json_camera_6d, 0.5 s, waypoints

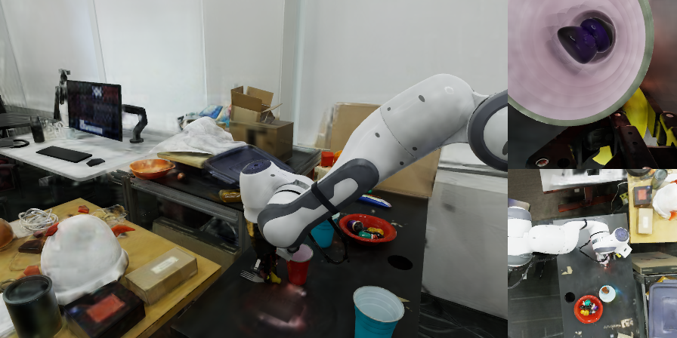R 45 294 835, 12 87 47, -51 46 -73, 24. Camera 588, 1 -94 -35
{"arm": {"position": [0.045, 0.294, 0.835], "rotation": [0.852, 0.155, -0.500, -0.510, 0.460, -0.727], "gripper": 0.024}}

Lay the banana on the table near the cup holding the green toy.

{"arm": {"position": [0.022, 0.206, 0.786], "rotation": [0.854, 0.154, -0.497, -0.507, 0.460, -0.729], "gripper": 0.000}}
